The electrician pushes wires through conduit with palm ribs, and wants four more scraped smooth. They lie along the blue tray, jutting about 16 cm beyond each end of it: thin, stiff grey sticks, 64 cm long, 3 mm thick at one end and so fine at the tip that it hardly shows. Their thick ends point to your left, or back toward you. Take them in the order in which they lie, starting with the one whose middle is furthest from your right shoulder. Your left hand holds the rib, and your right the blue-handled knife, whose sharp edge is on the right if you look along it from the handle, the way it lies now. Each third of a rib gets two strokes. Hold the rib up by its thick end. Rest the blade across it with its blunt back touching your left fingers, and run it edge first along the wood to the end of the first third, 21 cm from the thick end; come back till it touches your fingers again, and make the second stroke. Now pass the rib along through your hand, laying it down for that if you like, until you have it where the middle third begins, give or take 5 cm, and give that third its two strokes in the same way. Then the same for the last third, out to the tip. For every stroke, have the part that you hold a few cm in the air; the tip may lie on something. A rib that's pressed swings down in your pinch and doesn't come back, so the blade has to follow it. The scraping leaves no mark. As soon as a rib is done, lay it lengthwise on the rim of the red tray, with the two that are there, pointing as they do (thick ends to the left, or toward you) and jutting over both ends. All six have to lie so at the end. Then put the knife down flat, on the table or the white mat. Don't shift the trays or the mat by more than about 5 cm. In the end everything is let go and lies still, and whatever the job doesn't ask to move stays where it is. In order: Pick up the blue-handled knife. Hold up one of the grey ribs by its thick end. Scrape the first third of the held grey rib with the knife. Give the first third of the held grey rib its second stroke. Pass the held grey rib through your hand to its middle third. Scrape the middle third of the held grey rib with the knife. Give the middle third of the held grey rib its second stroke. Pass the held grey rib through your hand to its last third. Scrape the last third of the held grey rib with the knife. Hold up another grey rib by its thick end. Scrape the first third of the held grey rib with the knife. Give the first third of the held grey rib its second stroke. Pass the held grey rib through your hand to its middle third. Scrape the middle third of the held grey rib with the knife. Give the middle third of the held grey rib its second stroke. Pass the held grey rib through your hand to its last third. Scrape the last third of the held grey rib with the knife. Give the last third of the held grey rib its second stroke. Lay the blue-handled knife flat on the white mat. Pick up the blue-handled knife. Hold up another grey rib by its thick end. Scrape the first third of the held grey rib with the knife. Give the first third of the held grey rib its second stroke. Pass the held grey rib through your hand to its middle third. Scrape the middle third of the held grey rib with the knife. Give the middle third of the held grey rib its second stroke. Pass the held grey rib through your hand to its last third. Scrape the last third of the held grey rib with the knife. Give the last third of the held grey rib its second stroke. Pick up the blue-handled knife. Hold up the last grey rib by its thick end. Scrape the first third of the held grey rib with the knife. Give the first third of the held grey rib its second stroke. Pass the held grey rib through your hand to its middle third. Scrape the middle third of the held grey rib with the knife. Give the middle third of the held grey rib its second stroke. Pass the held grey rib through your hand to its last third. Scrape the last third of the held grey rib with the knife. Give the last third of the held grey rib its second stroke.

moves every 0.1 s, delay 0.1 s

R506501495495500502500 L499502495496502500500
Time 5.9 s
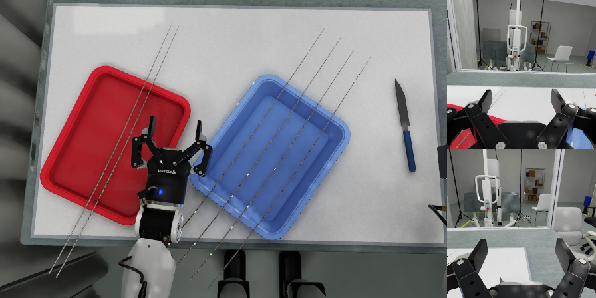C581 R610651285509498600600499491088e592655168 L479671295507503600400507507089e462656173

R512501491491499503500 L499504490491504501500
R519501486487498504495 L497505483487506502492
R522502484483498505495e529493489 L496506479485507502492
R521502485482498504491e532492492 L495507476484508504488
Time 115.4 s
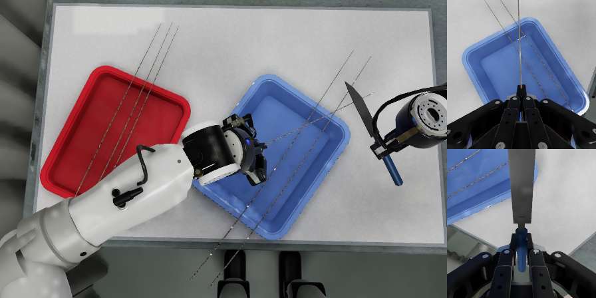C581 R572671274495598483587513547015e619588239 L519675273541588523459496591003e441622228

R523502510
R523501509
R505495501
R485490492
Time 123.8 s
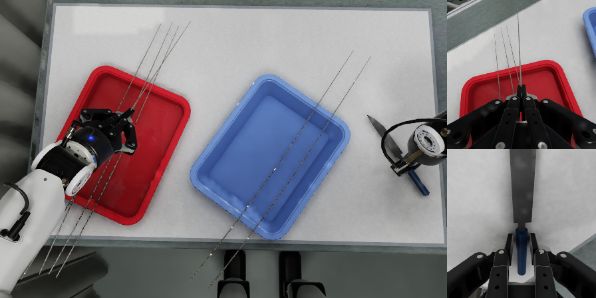C581 R600710268514596476586500551027e616615232 L449691297526569568416481551003e418621204

L478512505500495501500
L473515507501494501500
L469517508502493502500
R501500500502500502500 L476519507501494502500
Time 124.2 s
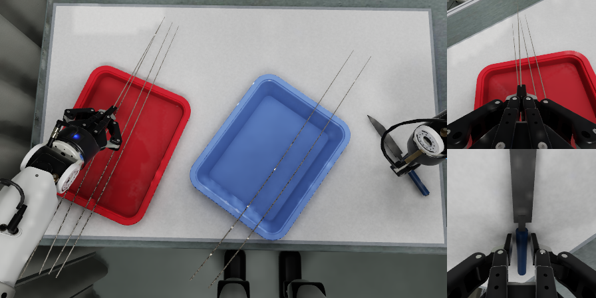C581 R600710268514596477586500551027e616615232 L438696300518568571413478543003e420623205

R500499500504500503500 L482520505500496501500
R501498500504500503500 L487518504500497500500
R502497501503501502500 L491512503
R503498502505501502500 L496511501500499501500
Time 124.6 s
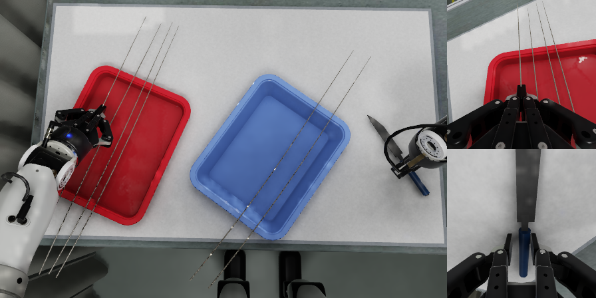C581 R600710268511598481585501552027e619614231 L432702302515568572411477539003e424625208

R502499502506500503500 L497511500
R503499500506501503500 L499511500
R502499501505501503500 L499509500
R502499500504501503500 L499508500
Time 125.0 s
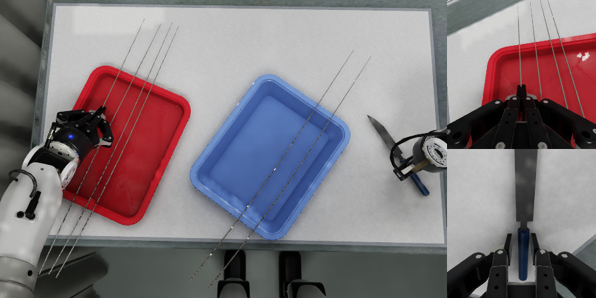C581 R599709268507599489586500552027e623613228 L431706302514567573411477539003e427627210

R502499501503500502500 L499506500500499500500
R503499501505500503500 L500505500
R501499502508501505500 L500506500
R503500501508501505500e516502484 L499507499
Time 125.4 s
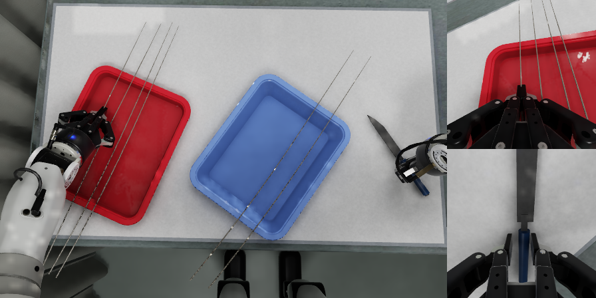C581 R599709269501600496585501552027e627612226 L431708303513567573410477538003e429628211

R503500500505501503500e510503489 L500505499
R502501498 L500502499
R502499500
R502499500
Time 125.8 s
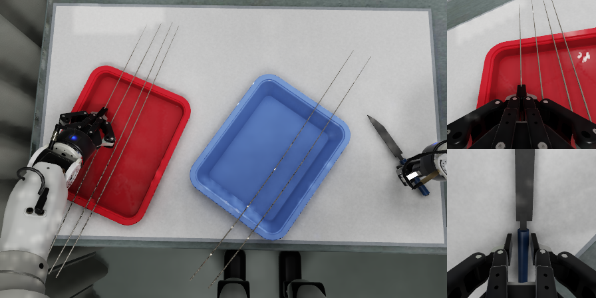C581 R599709269498600502586501552027e630613222 L431710303513567573410477537003e430629212

R502499501
R501500501
hold
R500500501503500502500 L500501500500500500514
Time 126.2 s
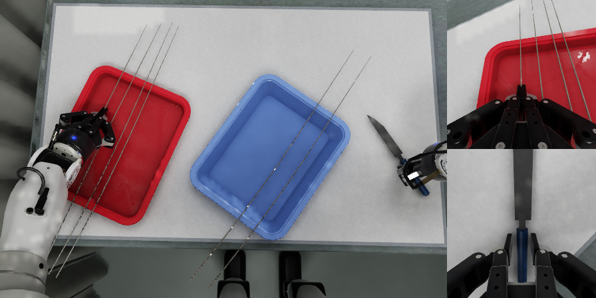C581 R600709269498600502586501551027e631613222 L431710303513567573410477538003e430629212

R500500501506500504500 L500501500500500500511
R502500499504500502500 L500486500500500500507
L501471500
L500464493499500500500
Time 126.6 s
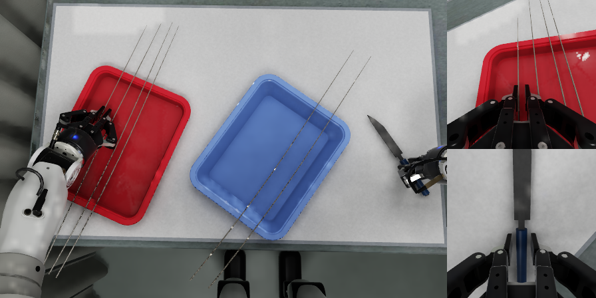C581 R600708269495600507586501551027e632612220 L432707303514568572411477538013e428627210

L504466487497500500500
L506467485496500500500
L503479491
L506487485497501501500
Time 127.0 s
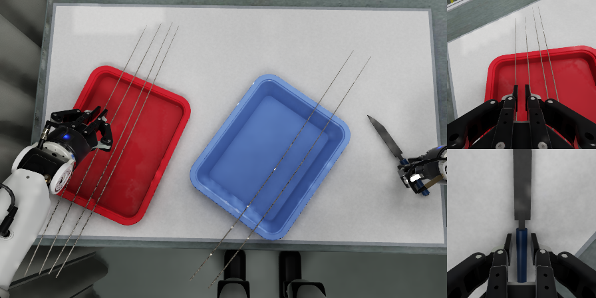C581 R600708269495600507586501552027e632612220 L435694298514571569411479540013e418620203

L514490476494501501500
L517487472493501501500
L511491481495501500500
L511494481495501500514
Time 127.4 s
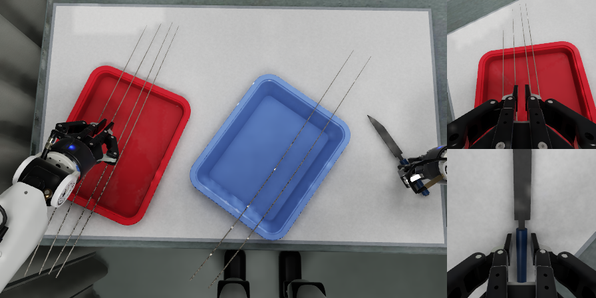C581 R600708269495600507586501552027e632612220 L440690289514576563412481543013e413616198

L515495475493501501514
L519494470493501501510
L512497480495501501500
L512499479494501501500
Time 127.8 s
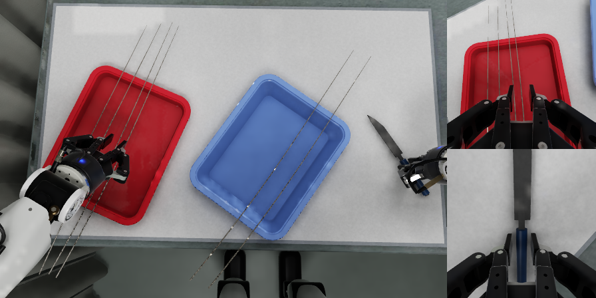C581 R600708269495600507586501552027e632612220 L447687279514581556412484545027e410613195

L516499474493501501500
L520499469493502501500
L513500479495501501500
L513500479495501502500e500503494
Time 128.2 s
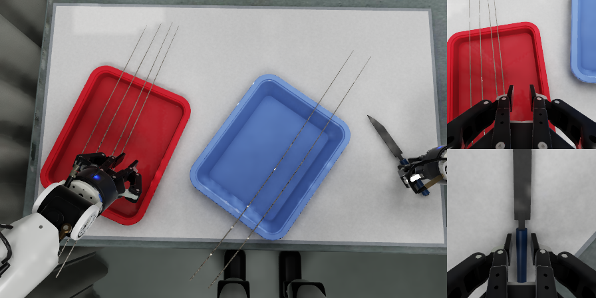C581 R600708269495600507586501552027e632612220 L453687268514586548414486549027e409611193

L516501473493502502500
L522501469493502501500
L514501480495501501500
L514502480495502501500
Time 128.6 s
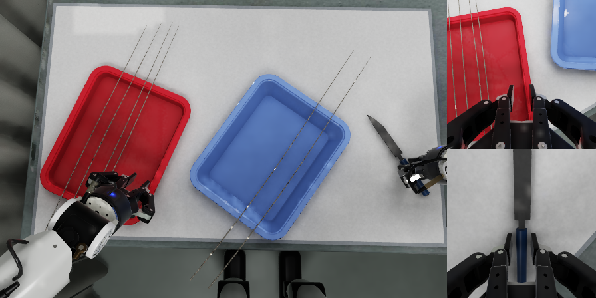C581 R600708269495600507586501552027e632612220 L459687258512591540415488551027e409612191

L517503474494502502500
L522503469493502502500
L516502479495501501500
L516503480495502501500
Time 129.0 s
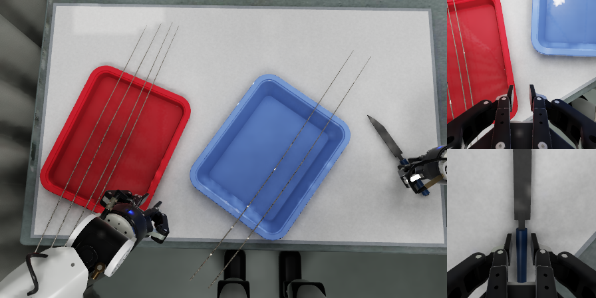C581 R600708269495600507586501552027e632612220 L466688246510594532417490555027e410615191

L517504474494502502500
L522504470493502501500
L515503480495502501500
L515505480496502501500
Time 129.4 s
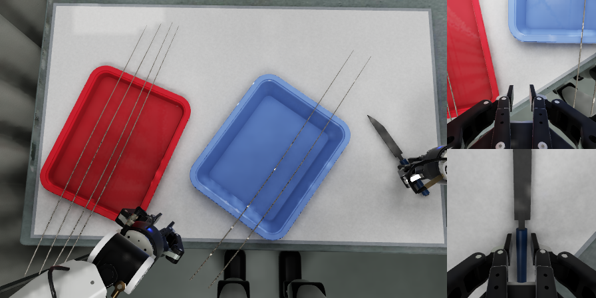C581 R600708269495600507586501552027e632612220 L472689236508597523419493558027e412618192

L518506474495502503500
L522507468493503502500
L517505480495502501500
L515507480496501502500
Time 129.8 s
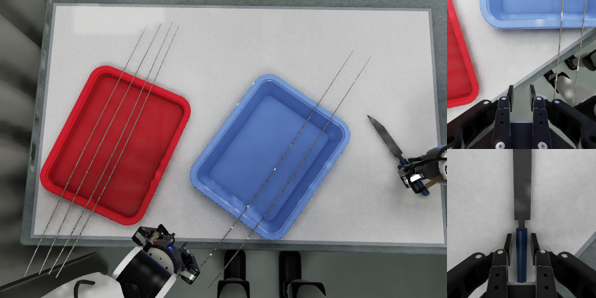C581 R600708269495600507586501552027e632612220 L478691226505599517420494560027e415623192

L516509478496501502500
L517510477495502501500
L513508482496502501500
L509506487497501501500
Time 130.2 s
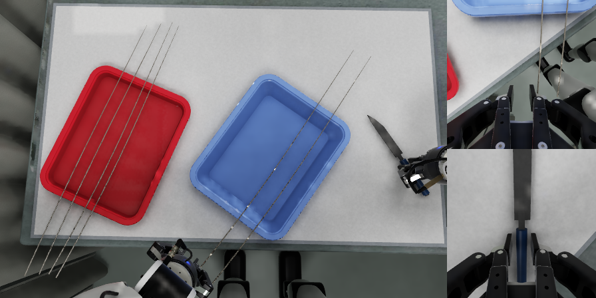C581 R600708269495600507586501552027e632612220 L483695218502599511422494562027e419628193

L506507491
L505509493498500501500
L504509494e504503505
L503507496e503501506
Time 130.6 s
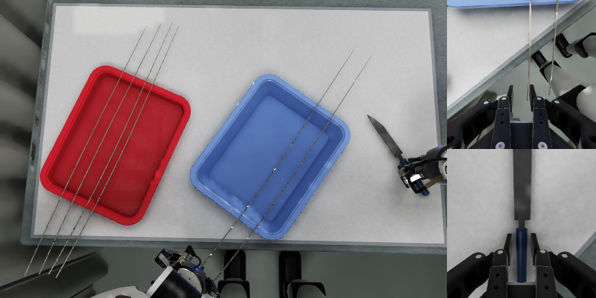C581 R600708269495600507586501552027e632612220 L485697213500600508422495563027e422631193

L502505498
L503505498499501501500
L503506497
L503506498
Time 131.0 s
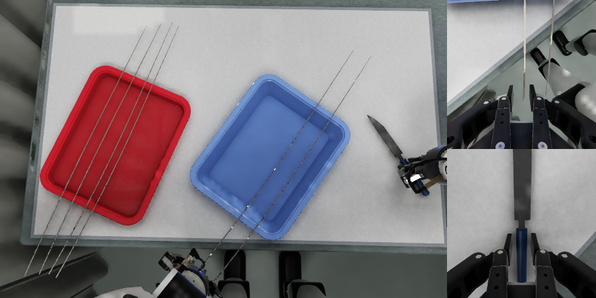C581 R600708269495600507586501552027e632612220 L486700212499600507423495564027e423632194

L501504498
L501502499
hold
hold
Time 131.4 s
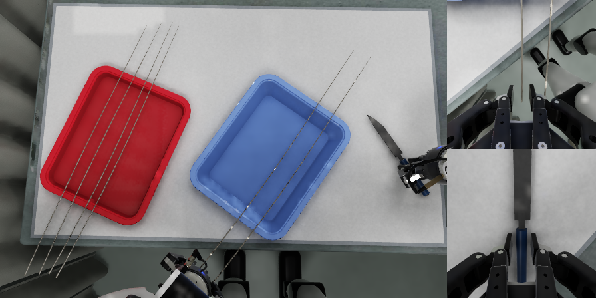C581 R600708269495600507586501552027e632612220 L487701211499600507423495564027e424633194

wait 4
R500501500 L500507500
R500502500 L500513500
R500503500 L500515499
R498504500 L500514499
R498503500500500500495 L500511498499500500495
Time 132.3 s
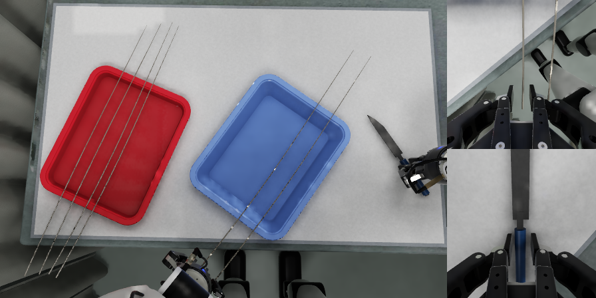C581 R600709269495600507586501551027e632613220 L487706212499600507423495564027e425634193

R498501500500500500495 L500508498499500500495
R499501500500500500474 L500504499500500500474
R499501500500499500476 L500502499500500500476
R500501500500499500485 L500500500500500500488
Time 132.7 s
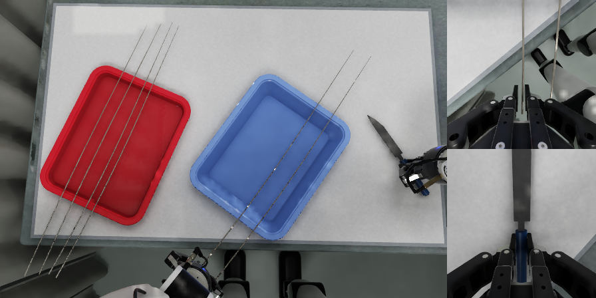C581 R600709269495600507586501551016e632613220 L487708211499600507423495564004e425635192

R500501500500500500485
R500501500500500500485
hold
R499487499 L501487504
R497474499 L501474508
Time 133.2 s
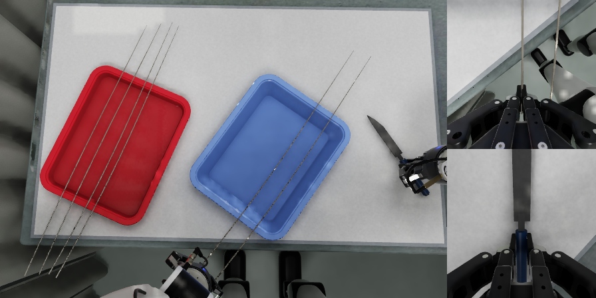C581 R599708268495600507585501552016e633611220 L487707211499600506423496564004e425634194

R492458501501499500490 L501465527
R486450502502498501490 L501463540500501499497
R483455502503497501490 L502469545
R483464501503497501490 L502478541503501500497e502484532
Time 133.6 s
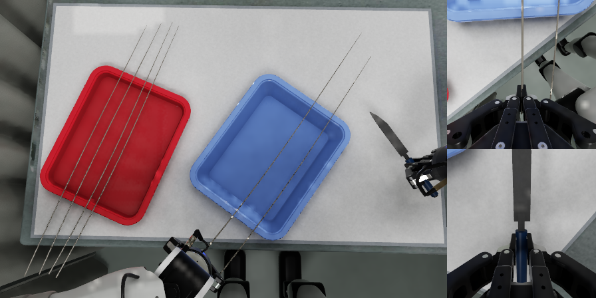C581 R595693268494600508585501553016e638605219 L488695220500600504424497564004e425631200

R482468500502498501490e505492497 L503482537e503483532
R488479501e503497498 L501487526
R485482500502498501490 L502489526502501500497
R480479497502497501490 L503489530501502500497
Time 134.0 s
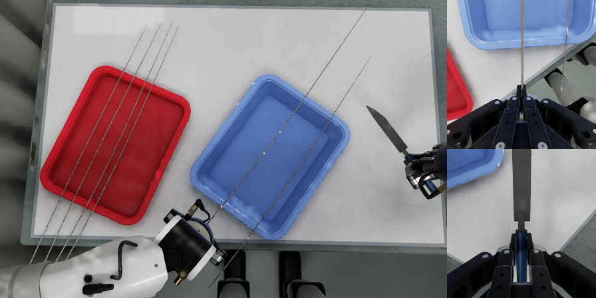C581 R588681267493599510583500556016e639601219 L488689233500600506424496565004e426625212

R476473500502497502490 L504486538e507483528
R485482500 L503490526e504482523
R481483500502498501490 L502489529504501502497
R474481498502497502490 L503489532504502502497
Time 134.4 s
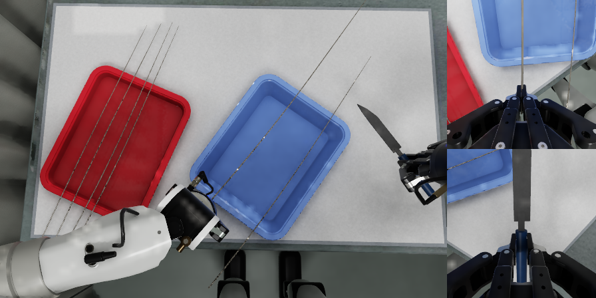C581 R582674267491599512582500558016e639599220 L490685244499600507425495566004e428621218

R469477499502496503490 L505488537505502501497
R480485499501497501490 L504491525503501500497e506486517
R477487499501497501490 L505492520506502501497e504485515
R471485498502497502490 L504492525510503502497
